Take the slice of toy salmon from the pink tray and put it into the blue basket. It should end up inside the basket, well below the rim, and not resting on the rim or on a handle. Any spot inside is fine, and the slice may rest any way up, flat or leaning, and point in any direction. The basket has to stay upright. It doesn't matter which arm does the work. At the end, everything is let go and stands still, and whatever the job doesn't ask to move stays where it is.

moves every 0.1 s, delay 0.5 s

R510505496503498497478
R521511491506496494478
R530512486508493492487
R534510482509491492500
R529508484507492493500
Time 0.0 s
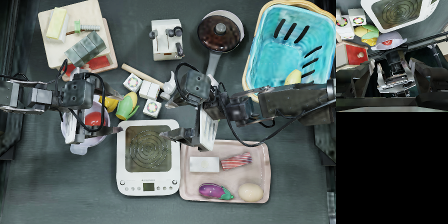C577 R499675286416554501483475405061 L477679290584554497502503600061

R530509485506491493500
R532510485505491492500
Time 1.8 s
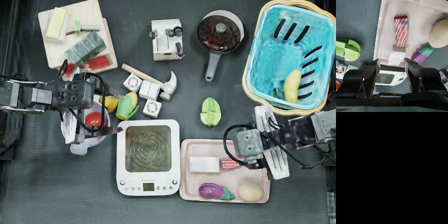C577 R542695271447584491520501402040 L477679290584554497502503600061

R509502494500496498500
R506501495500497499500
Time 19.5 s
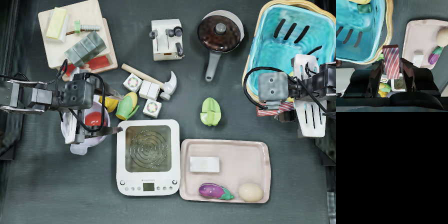C577 R559672294469595502496501400025 L477679290584554497502503600061

R516508527498508497500
R515510526498508497500
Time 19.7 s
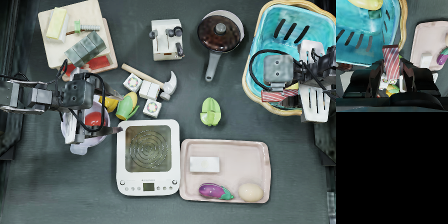C577 R562671299470595504492501400025 L477679290584554497502503600061

R515513528497508496500
R518514536497511497500
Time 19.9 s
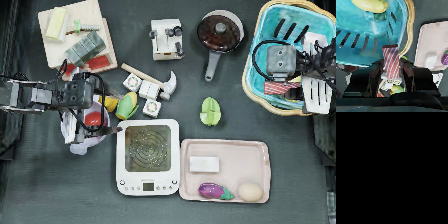C577 R564672305470595505488501401025 L477679290584554497502503600061

R513511526497508498500
R511518522498507498500
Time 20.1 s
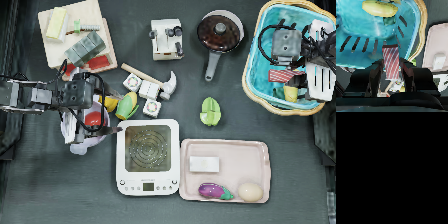C577 R567672310471595506483502401025 L477679290584554497502503600061

R510526523498505498500
R514533527497507498500
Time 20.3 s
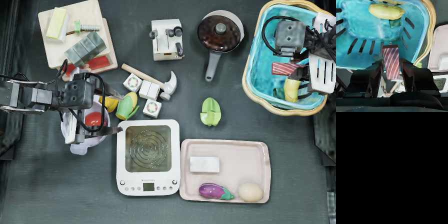C577 R569672315472596507480502402025 L477679290584554497502503600061

R513540521497506498500
R510546512497504499500
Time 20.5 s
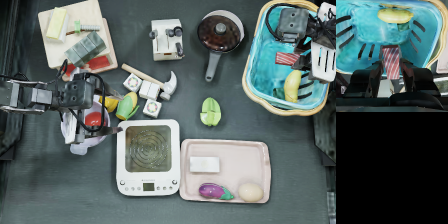C577 R572674320473596508475501403025 L477679290584554497502503600061

R507549506497502499500
R506535502497502499500
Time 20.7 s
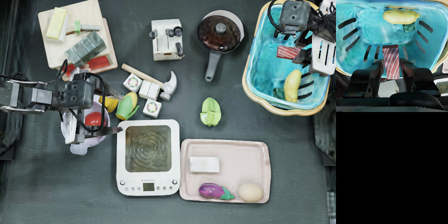C577 R573676325474596510473502404025 L477679290584554497502503600061

R506534499497502498500
R505536496497502498500
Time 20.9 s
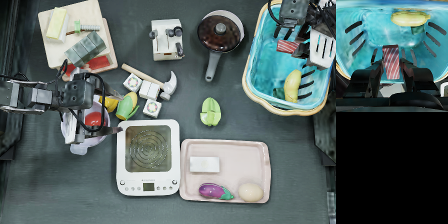C577 R575680329474596510470502405025 L477679290584554497502503600061

R505538496497502498500
R505533495497501499500
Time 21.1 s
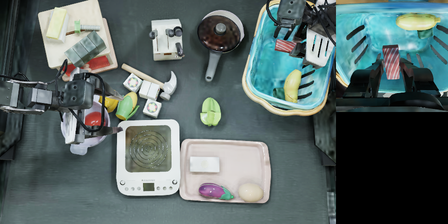C577 R575689331474596510470502405025 L477679290584554497502503600061

R505524494497501499500
R505522494497502499500
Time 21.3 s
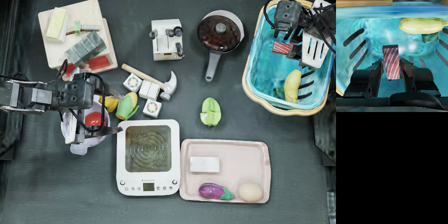C577 R576693332474596510469502405025 L477679290584554497502503600061

R505520494497502498500
R505520494497501498500
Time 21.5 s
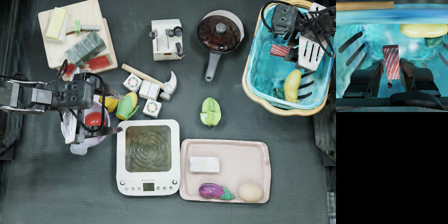C577 R576697332474596511469502405025 L477679290584554497502503600061

R506518493496501498500
R505517493497501498500
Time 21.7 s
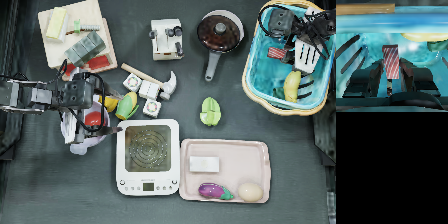C577 R575701333474596511469502405025 L477679290584554497502503600061

R506517493497501498500
R505516492497501498500
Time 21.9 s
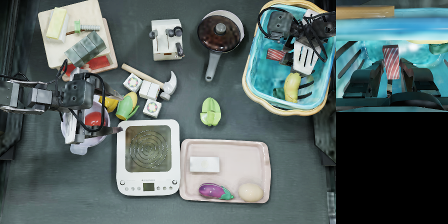C577 R575703333474596511469502405025 L477679290584554497502503600061

R505515492497500499500
R505512492496500499500
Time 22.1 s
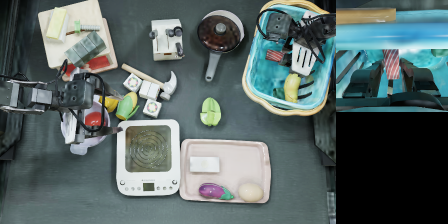C577 R575706333474596511469502405025 L477679290584554497502503600061

R506510492496501498500
R507508493497502498500
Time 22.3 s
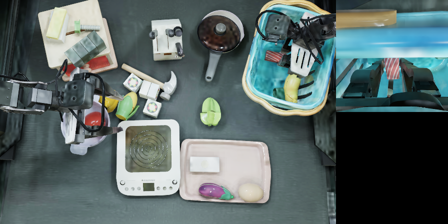C577 R575707333474596511468502405025 L477679290584554497502503600061

R506507493497501498500
R507508493497501498500
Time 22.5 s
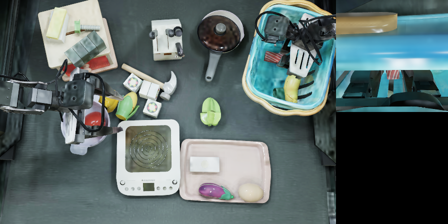C577 R575708333474596511468502405025 L477679290584554497502503600061

R506507493497501498500
R506507493497501498500
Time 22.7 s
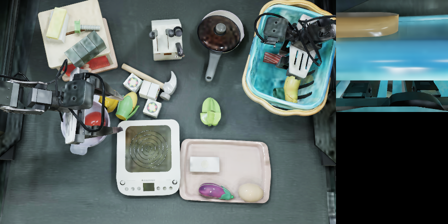C577 R575709333473596510469502405025 L477679290584554497502503600061

R506507493497501498500
R507507493497501498500
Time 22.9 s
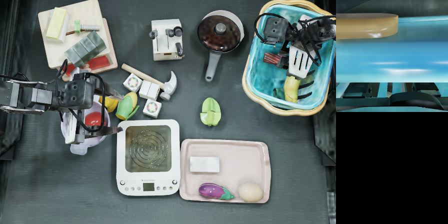C577 R575709333473596510469502405025 L477679290584554497502503600061

R506507493497502498500
R506507493497501498500
R506507493497501498500
R506507493497501498500
R506507493497501498514
R506507493497501498510
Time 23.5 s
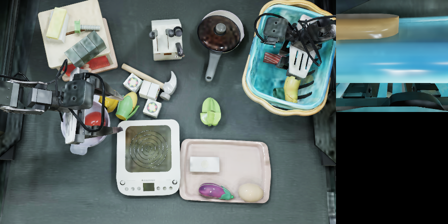C577 R575709333474596510469502405025 L477679290584554497502503600061

R506507493497501499506
R506507493497501499500
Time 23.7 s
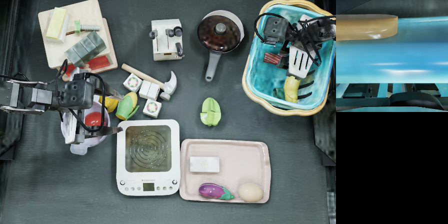C577 R575709333474596510469502405025 L477679290584554497502503600061

R506507493497501498500
R506507493497501498500
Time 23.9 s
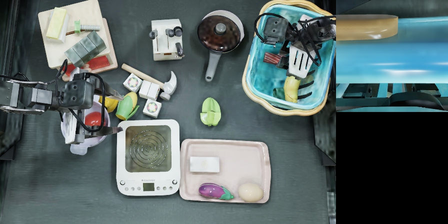C577 R575709333474596510469502405028 L477679290584554497502503600061

R507507493497501498500
R506507493497501498500
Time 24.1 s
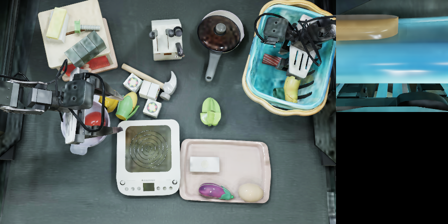C577 R575709333474596510469502405035 L477679290584554497502503600061

R504494495497501498500
R502480498497501498500
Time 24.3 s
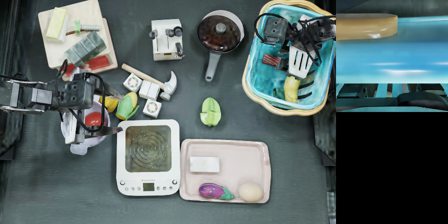C577 R575709333473596510469502405035 L477679290584554497502503600061

R500462500
R501452501
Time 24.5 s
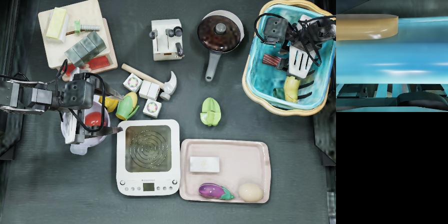C577 R575709333473596510469502405035 L477679290584554497502503600061

R502448500
R503448499
R503452500
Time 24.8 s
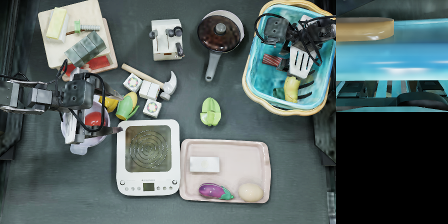C577 R575708332474596509469501405035 L477679290584554497502503600061

R503455500
R503473501
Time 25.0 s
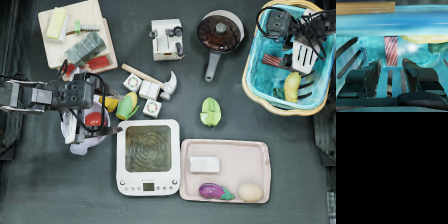C577 R575698332475596508469500405035 L477679290584554497502503600061

R503489501
R503498502
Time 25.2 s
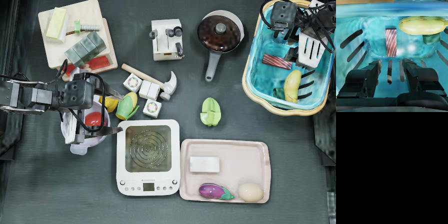C577 R575689332475596508470500405035 L477679290584554497502503600061

R502500502
R502500502
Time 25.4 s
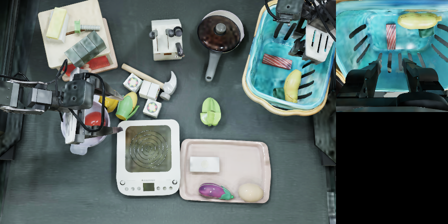C577 R575680332475596508470501405035 L477679290584554497502503600061

R502501502
R502501502
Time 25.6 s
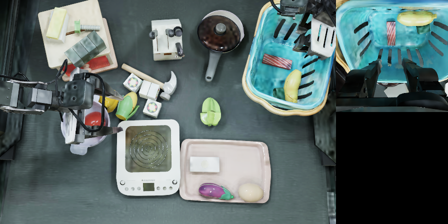C577 R575677332475597508470501405035 L477679290584554497502503600061

R502501502
R502501502
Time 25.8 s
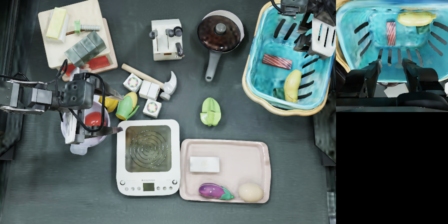C577 R575677332475597508470501405035 L477679290584554497502503600061

R502501502
R502501502
R502501502
R501501501
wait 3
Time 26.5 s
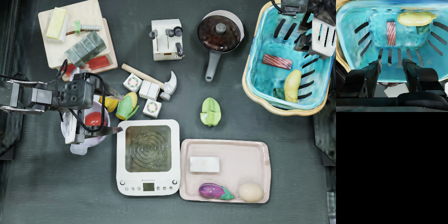C577 R576677332475597508470501405035 L477679290584554497502503600061

hold
hold
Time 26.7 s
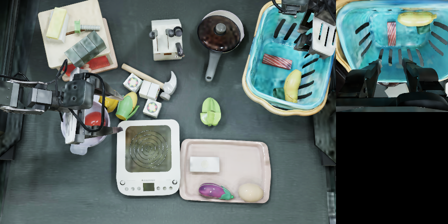C577 R576677332475597509469501405035 L477679290584554497502503600061

hold
hold
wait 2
